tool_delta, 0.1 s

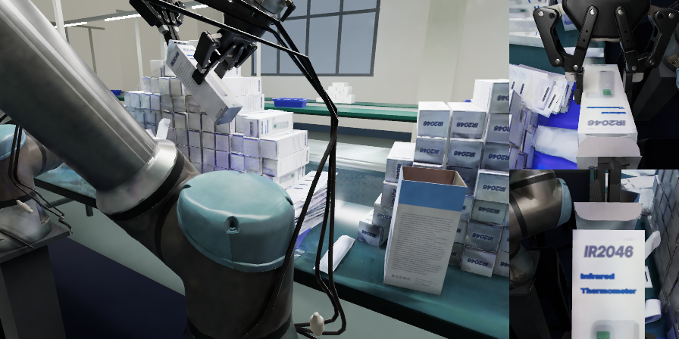R -92 8 664, -59 71 39, 55 0 83, 48. L -167 -63 712, 34 91 -22, -55 0 -83, 6. Camera 347, 0 29 96, 100 0 0

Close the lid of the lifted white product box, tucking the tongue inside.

R500500500500500500499 L505499503500500500501
